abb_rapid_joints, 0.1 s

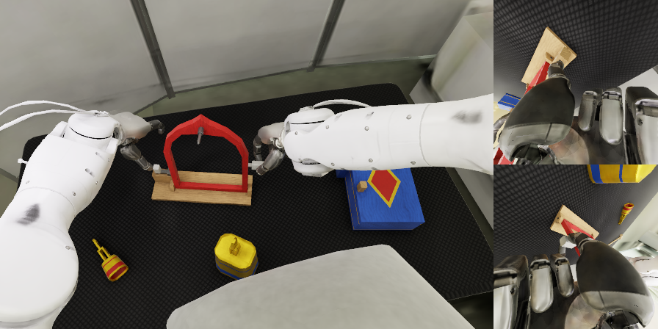R joints 121 -18 -57 89 -23 -4 -23, 507 -63 128, -17 32 -93, -92 28 27, 16, tips -41 -84 197, -38 -106 196, -20 -77 99, -1 -80 93, 17 -86 82. L joints 93 -17 -47 33 -77 2 24, 644 200 77, 1 -1 -100, 95 -30 1, 95, tips -60 45 198, -64 157 197, -21 76 101, -1 78 95, 16 83 83. Camera 176 45 780, 46 -11 -88, -23 -97 0
T_ROB_R: MoveAbsJ [120.8,-17.8,-57.1,88.5,-23.0,-4.2,-22.7], vmax, fine, tool0;
T_ROB_R: g_MoveTo 15.6;
T_ROB_R: Set_thumb [-40.7,-83.7,196.7];
T_ROB_R: Set_index [-37.9,-105.7,196.4];
T_ROB_R: Set_middle [-19.9,-76.7,99.2];
T_ROB_R: Set_ring [-0.7,-80.0,92.8];
T_ROB_R: Set_little [16.9,-86.5,81.7];
T_ROB_L: MoveAbsJ [92.7,-17.3,-46.8,33.1,-77.2,2.3,23.5], vmax, fine, tool0;
T_ROB_L: g_MoveTo 95.0;
T_ROB_L: Set_thumb [-60.0,44.6,198.4];
T_ROB_L: Set_index [-63.5,156.9,197.3];
T_ROB_L: Set_middle [-21.2,75.5,101.0];
T_ROB_L: Set_ring [-0.8,77.6,94.8];
T_ROB_L: Set_little [16.4,83.3,83.3];

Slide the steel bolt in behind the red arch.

T_ROB_R: MoveAbsJ [120.7,-17.9,-57.0,88.6,-23.2,-4.2,-22.8], vmax, fine, tool0;
T_ROB_R: g_MoveTo 0.0;
T_ROB_R: Set_thumb [-40.5,-83.8,196.6];
T_ROB_R: Set_index [-37.8,-105.4,196.3];
T_ROB_L: MoveAbsJ [93.4,-17.6,-46.8,35.0,-77.3,2.5,22.1], vmax, fine, tool0;
